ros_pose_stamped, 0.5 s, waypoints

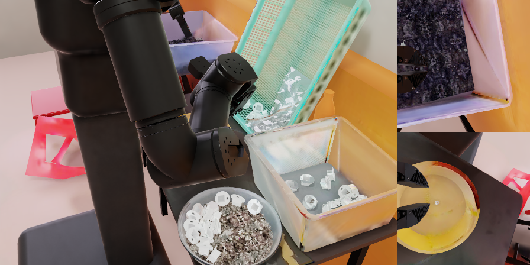R 230 -1 87, -18 47 -87, 93 36 0, 27. L 433 616 126, 40 -11 -91, -27 -96 0, 8. Camera -104 -782 686, 31 75 -58, 92 -39 0
right_pose: {position: {x: 0.2301, y: -0.0007, z: 0.0872}, orientation: {x: -0.548, y: -0.796, z: -0.148, w: 0.212}}
right_gripper: {position: 0.0273}
left_pose: {position: {x: 0.4328, y: 0.6157, z: 0.1263}, orientation: {x: 0.968, y: -0.132, z: 0.211, w: 0.026}}
left_gripper: {position: 0.0076}

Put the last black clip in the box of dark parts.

right_pose: {position: {x: 0.2324, y: 0.0433, z: 0.0359}, orientation: {x: -0.498, y: -0.828, z: -0.132, w: 0.221}}
right_gripper: {position: 0.0170}
left_pose: {position: {x: 0.4352, y: 0.6223, z: 0.0628}, orientation: {x: 0.969, y: -0.127, z: 0.212, w: 0.028}}
left_gripper: {position: 0.0000}
